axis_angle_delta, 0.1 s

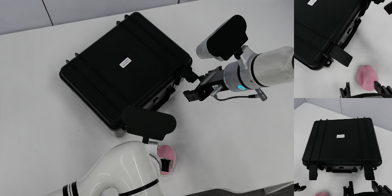R 410 -137 159, 36 33 -87, 59 -81 -6, 50. L 286 -5 78, 31 -13 -94, -40 -92 0, 61. Camera 106 38 824, 41 -8 -91, -19 -98 0

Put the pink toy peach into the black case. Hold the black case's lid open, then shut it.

right position: 0.6 -0.5 0.3; rotation: -0.39 -0.81 -0.43 1.2; gripper: 4.8
left position: -0.2 -0.8 0.0; rotation: 0.08 -0.62 -0.78 0.7
